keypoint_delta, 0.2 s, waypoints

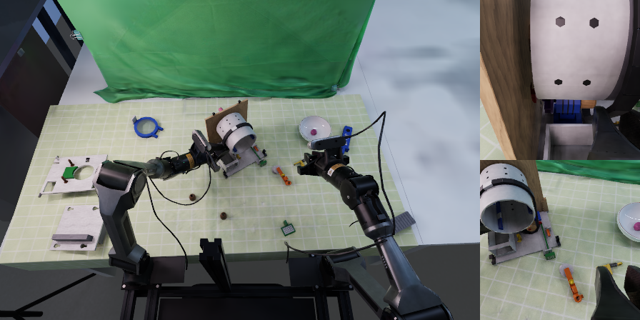R 209 690 403, -24 62 75, 96 5 27, 18. L -52 841 519, 82 28 50, 52 1 -85, 15. Camera 934, 0 87 49, 100 0 0

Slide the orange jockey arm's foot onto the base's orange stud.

R474533550505557432519551448 L461489480496502504500502496
